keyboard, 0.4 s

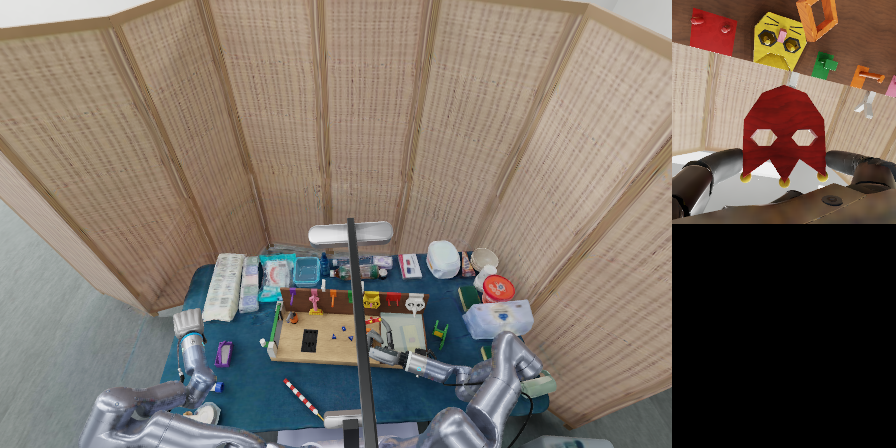R 95 989 483, -12 3 99, -96 25 -13, 63, tips -15 88 131, -23 143 135, -28 81 85, -45 82 78, -63 85 73. L -470 1005 476, 2 98 21, -43 -18 88, 71, tips -1 80 135, 12 144 149, 16 84 79, 34 90 74, 51 88 66. Camera 1252, -2 73 69, 100 2 0

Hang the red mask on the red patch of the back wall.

R> d33 f14 w26 k10 e4 j5 x45 L> a10 f7 s3 i5 e7 j8 z6
